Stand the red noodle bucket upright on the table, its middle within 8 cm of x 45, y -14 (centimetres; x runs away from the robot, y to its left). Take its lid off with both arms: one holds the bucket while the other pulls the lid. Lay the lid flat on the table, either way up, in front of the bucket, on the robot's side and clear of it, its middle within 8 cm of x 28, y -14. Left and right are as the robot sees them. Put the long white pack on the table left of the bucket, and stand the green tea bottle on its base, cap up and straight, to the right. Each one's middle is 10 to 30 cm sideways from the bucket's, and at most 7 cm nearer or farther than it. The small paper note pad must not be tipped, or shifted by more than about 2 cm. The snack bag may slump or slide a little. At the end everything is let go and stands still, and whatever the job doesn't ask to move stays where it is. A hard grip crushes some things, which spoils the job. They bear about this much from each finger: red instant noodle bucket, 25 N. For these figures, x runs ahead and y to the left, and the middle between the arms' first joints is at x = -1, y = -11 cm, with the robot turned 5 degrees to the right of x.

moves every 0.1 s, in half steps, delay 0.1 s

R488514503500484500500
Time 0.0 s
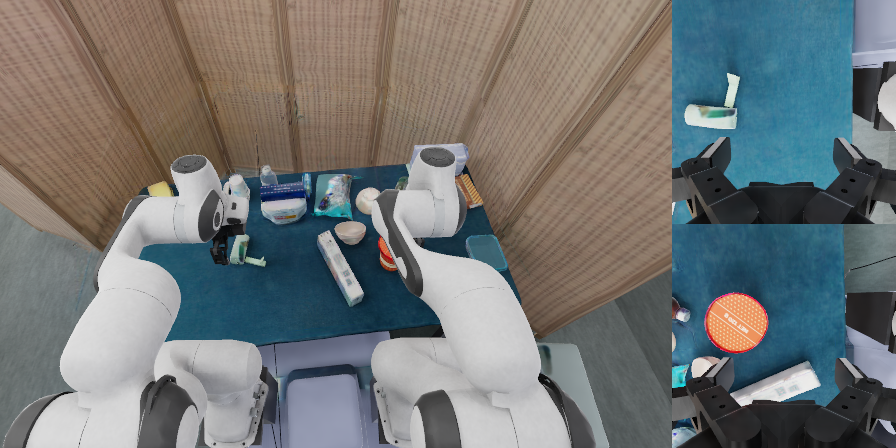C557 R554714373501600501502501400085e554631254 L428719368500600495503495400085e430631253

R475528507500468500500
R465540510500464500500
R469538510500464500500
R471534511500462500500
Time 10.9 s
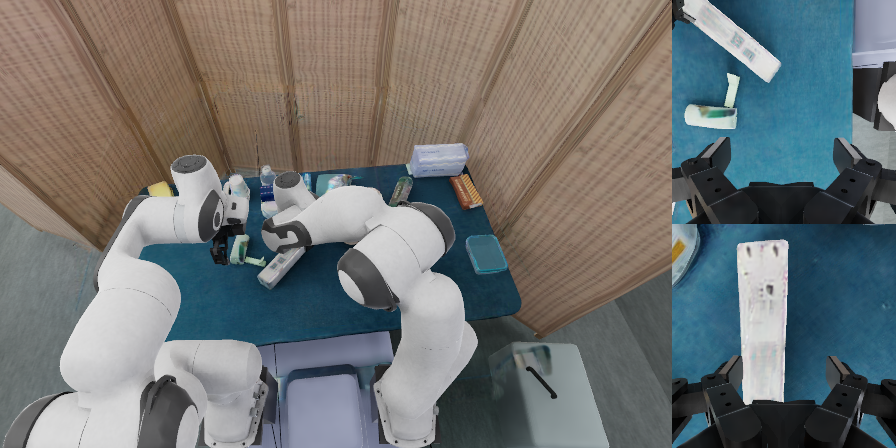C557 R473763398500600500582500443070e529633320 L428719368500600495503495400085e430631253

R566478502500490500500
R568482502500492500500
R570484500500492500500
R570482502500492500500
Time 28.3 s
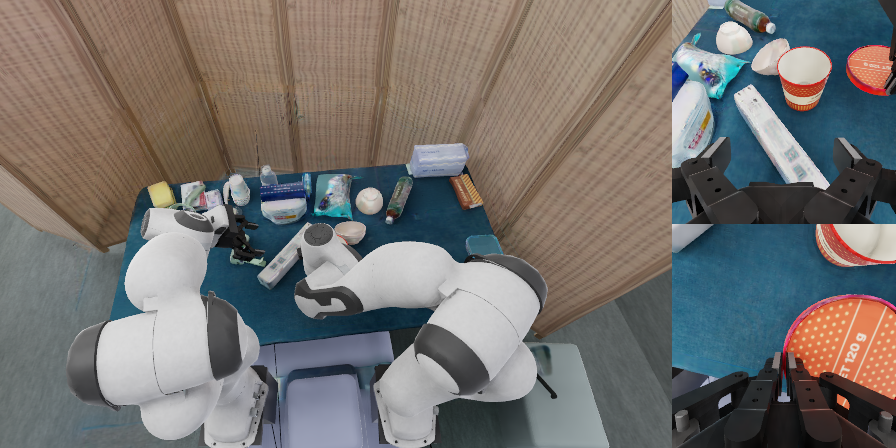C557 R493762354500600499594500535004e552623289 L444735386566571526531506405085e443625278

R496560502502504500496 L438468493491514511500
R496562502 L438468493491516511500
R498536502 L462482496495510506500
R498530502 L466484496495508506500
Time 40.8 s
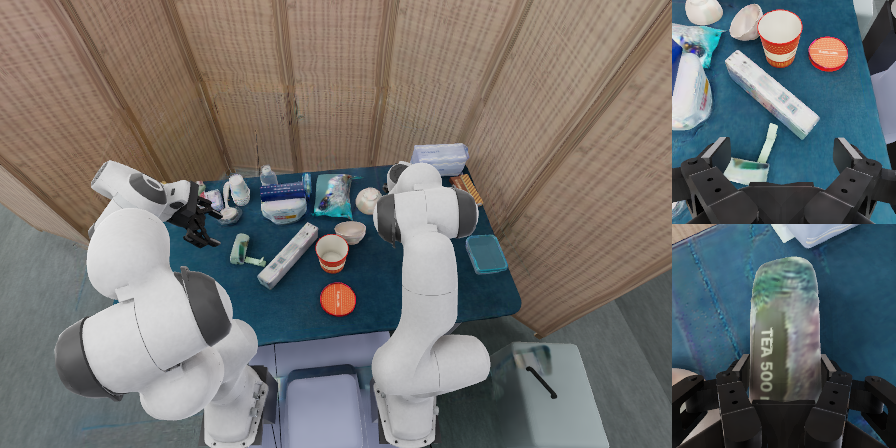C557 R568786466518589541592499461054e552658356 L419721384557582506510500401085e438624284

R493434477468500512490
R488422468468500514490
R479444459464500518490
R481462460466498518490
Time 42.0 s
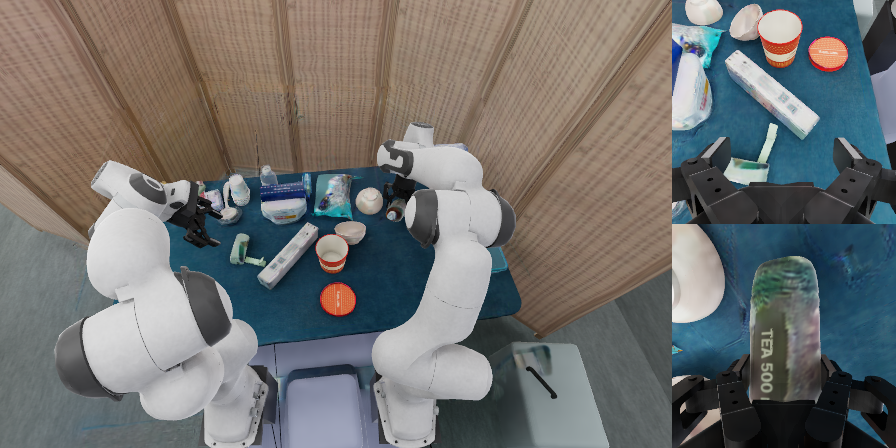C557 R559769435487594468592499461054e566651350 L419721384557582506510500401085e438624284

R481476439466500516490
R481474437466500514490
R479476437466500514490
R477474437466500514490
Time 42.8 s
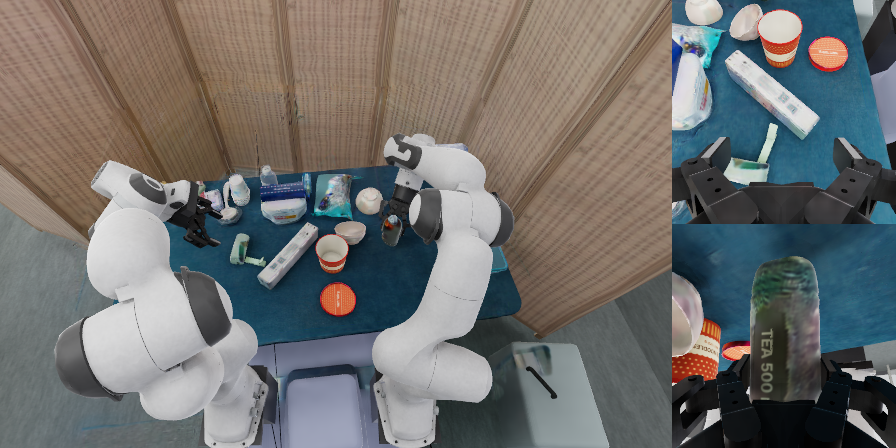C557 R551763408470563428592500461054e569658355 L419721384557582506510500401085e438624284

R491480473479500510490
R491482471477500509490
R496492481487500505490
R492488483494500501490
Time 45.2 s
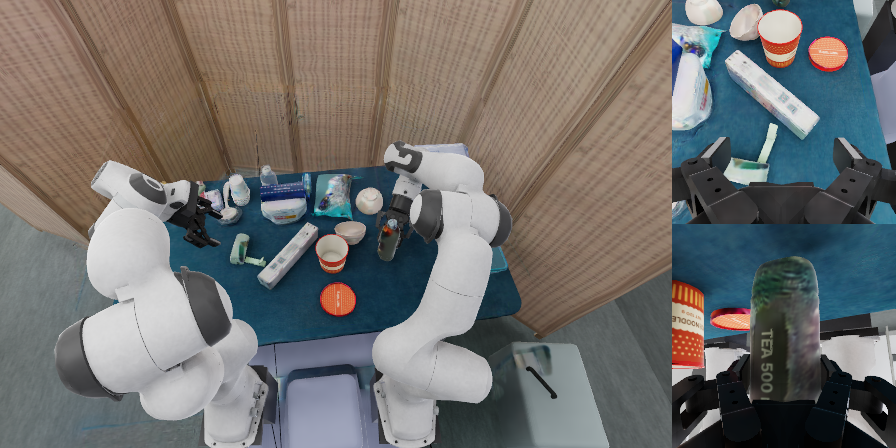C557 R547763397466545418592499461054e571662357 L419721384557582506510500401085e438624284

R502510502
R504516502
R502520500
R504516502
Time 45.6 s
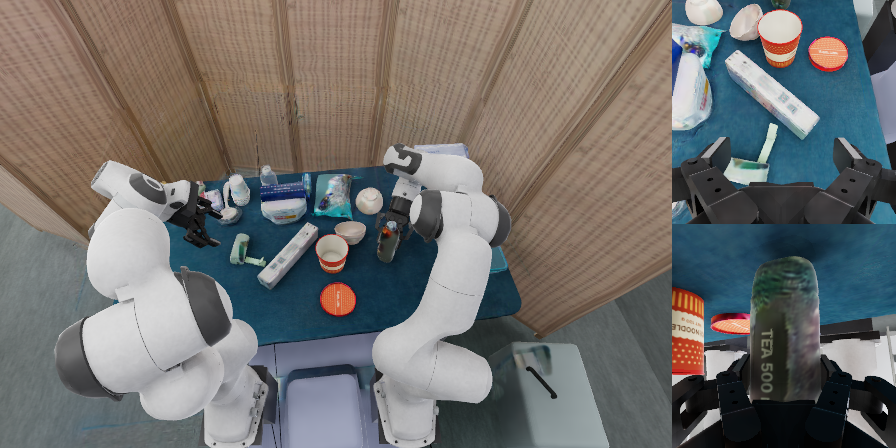C557 R547766397466545418592499461054e571664358 L419721384557582506510500401085e438624284

R504506502
R504502502
hold
hold
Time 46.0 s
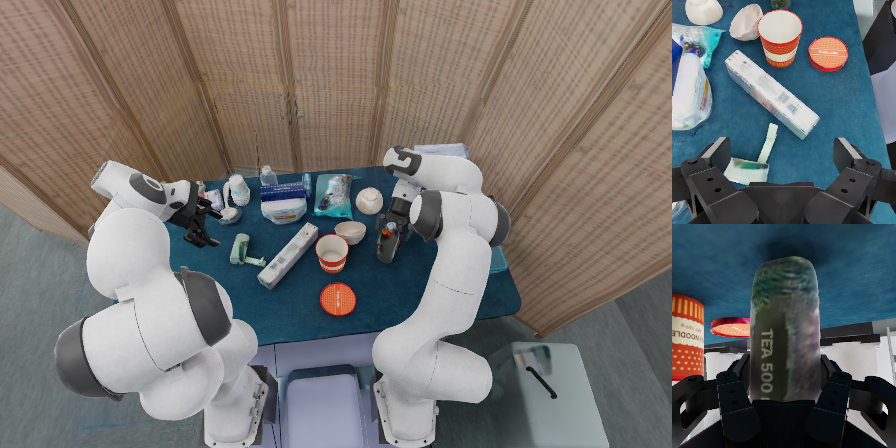C557 R547767398466546418592499461054e571664358 L419721384557582506510500401085e438624284

hold
R502500500500500500531
R502500502500500500531
R506492517500500500531
R513488530502500500523
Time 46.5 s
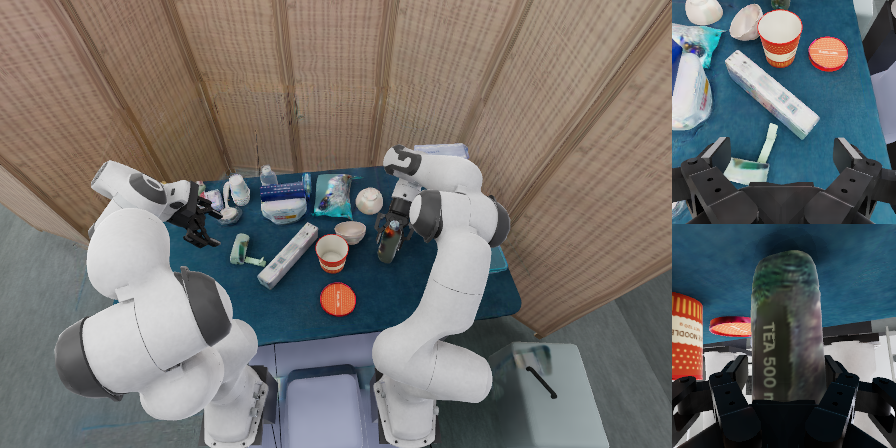C557 R548767398466546418592499461066e571665359 L419721384557582506510500401085e438624284

R516484538500500500514
R516486536498500500505
R512490532
R508496517
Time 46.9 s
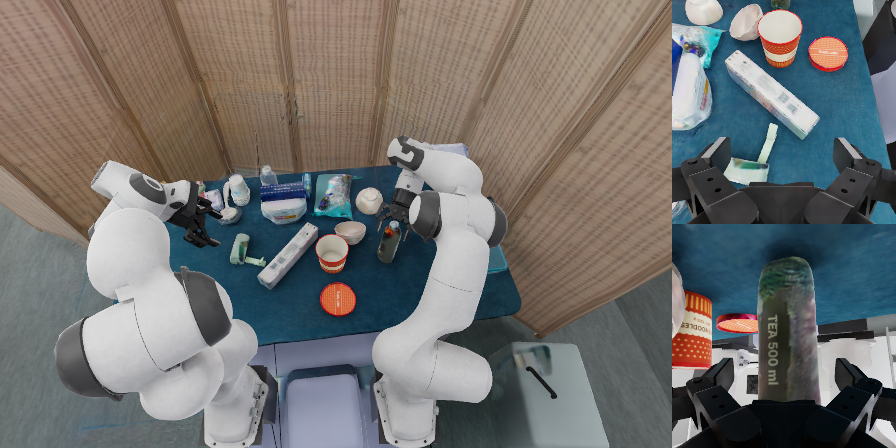C557 R550763405465545418592500461085e572668360 L419721384557582506510500401085e438624284

R507498513
R507498513
R508496517
R506498515
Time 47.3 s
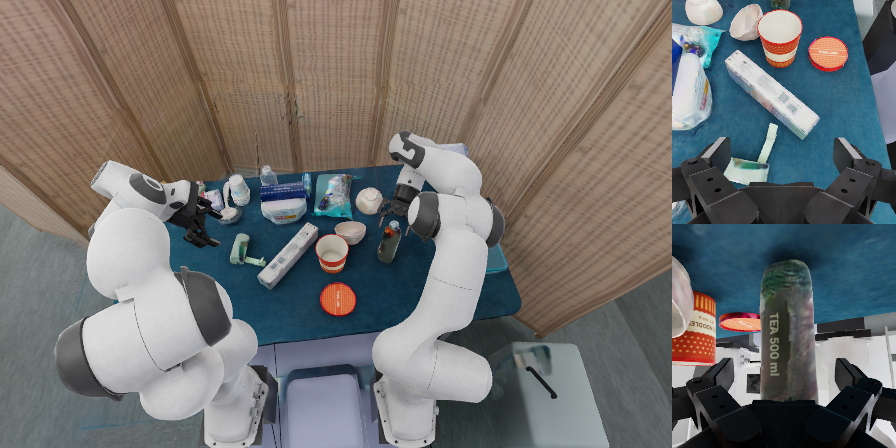C557 R552761408465545418592500461085e572671362 L419721384557582506510500401085e438624284

R507500513
R507500513
R507498513
R505500509
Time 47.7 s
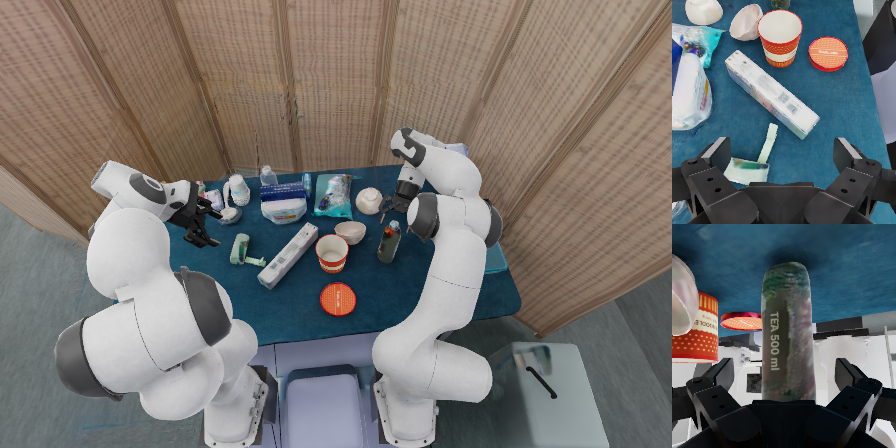C557 R553760410466545418592500461085e572674363 L419721384557582506510500401085e438624284

R502504504
R500506502
R500506502
R502506502
R502506500
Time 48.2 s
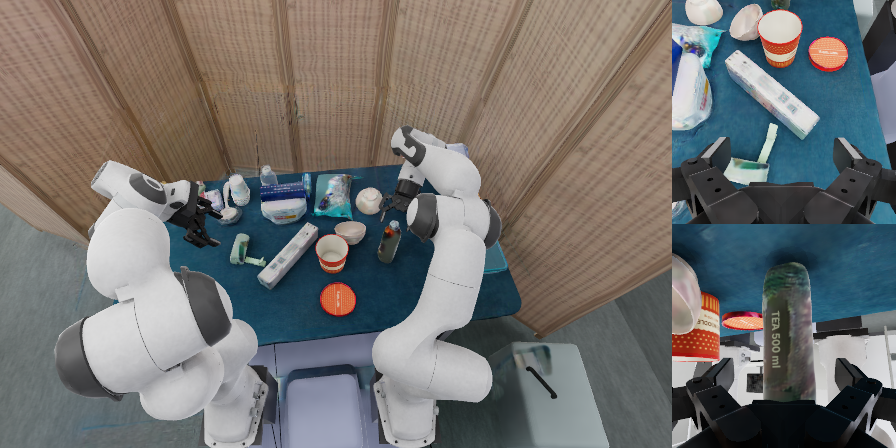C557 R553759411466545418592500461085e572675363 L419721384557582506510500401085e438624284

R502504500
hold
hold
hold
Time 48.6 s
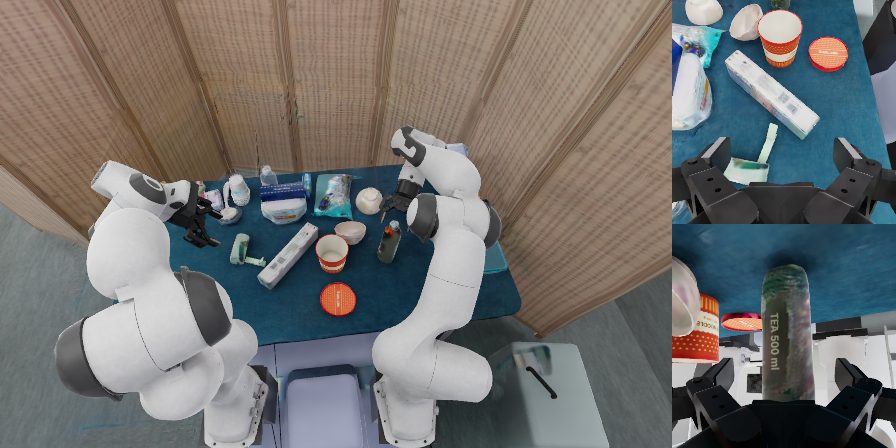C557 R553760411466545418592499461085e572675363 L419721384557582506510500401085e438624284

hold
hold
hold
hold
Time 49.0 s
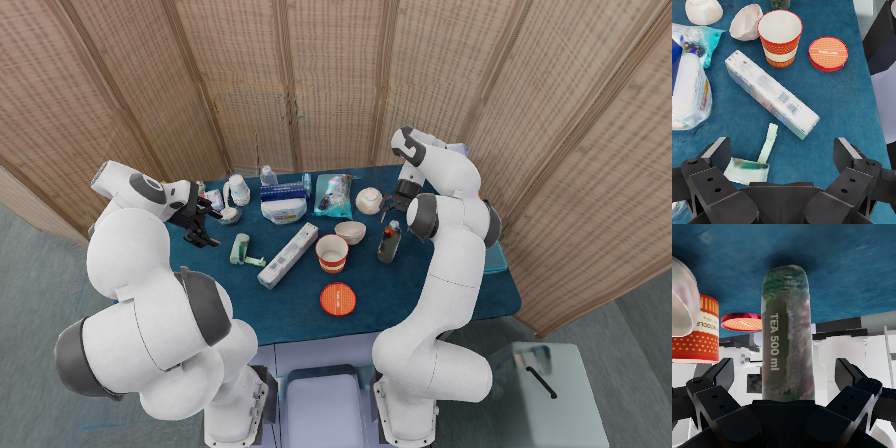C557 R553760411466545418592499461085e572675363 L419721384557582506510500401085e438624284

hold
hold
hold
hold
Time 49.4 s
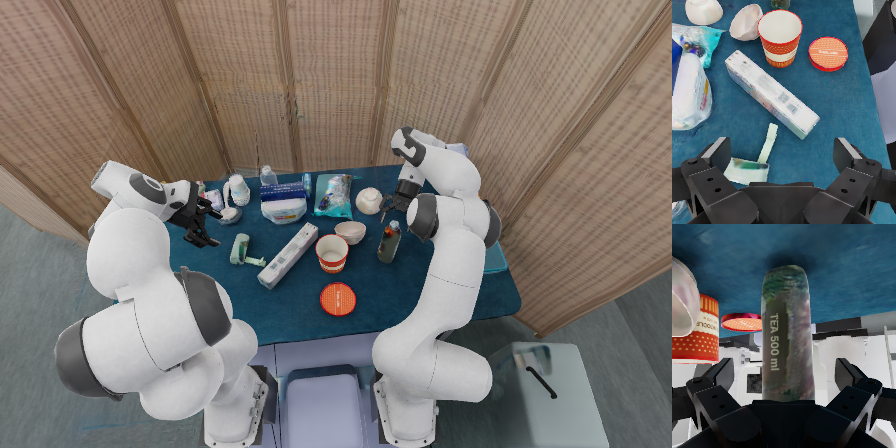C557 R553760411466545418592499461085e572675363 L419721384557582506510500401085e438624284

hold
hold
hold
hold
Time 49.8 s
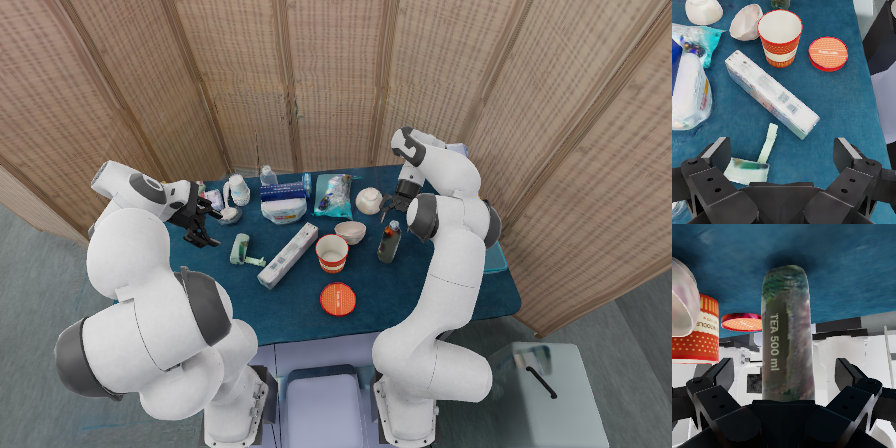C557 R553760411466545418592499461085e572675363 L419721384557582506510500401085e438624284

done
